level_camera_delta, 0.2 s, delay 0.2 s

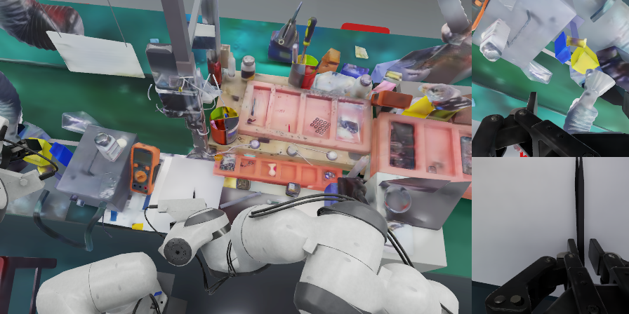R -144 1121 292, -1 89 46, 100 0 3, 19. L -519 712 335, -20 89 41, -90 0 -44, 87. Camera 1136, 0 90 43, 100 0 0

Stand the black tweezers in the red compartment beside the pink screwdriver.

R500500500499500500501 L500500500500500500501
